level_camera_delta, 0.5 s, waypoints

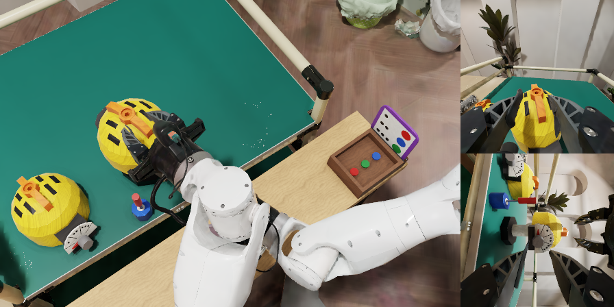R -60 846 344, -81 -1 58, 1 -100 -1, 44. L -159 720 400, -63 31 71, 75 0 66, 44. Camera 964, 0 90 43, 100 0 0

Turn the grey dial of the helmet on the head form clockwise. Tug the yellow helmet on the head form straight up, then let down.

R482501513500499500501 L480519525499501498501
